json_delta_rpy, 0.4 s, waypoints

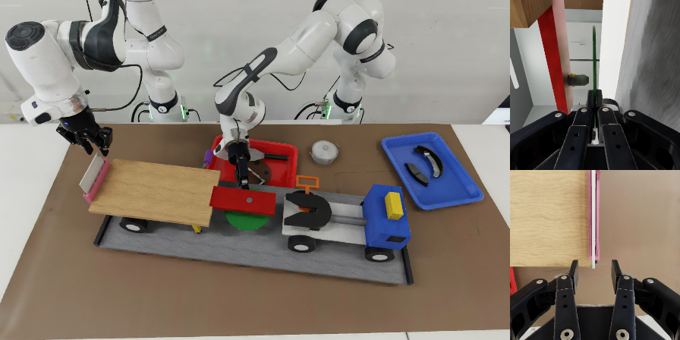R 490 -478 258, 0 -1 -100, -15 -99 1, 41. L 548 -64 130, 99 15 -6, -6 -3 -100, 4. Camera 1029 -78 907, -58 5 -81, 4 100 3

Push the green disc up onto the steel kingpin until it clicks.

{"right": {"position": {"x": -0.1, "y": -0.3, "z": -0.1}}, "left": {"position": {"x": 1.1, "y": 3.4, "z": -1.6}, "rotation": {"roll": 1.6, "pitch": 1.0, "yaw": 0.5}, "grip": 0.00}}
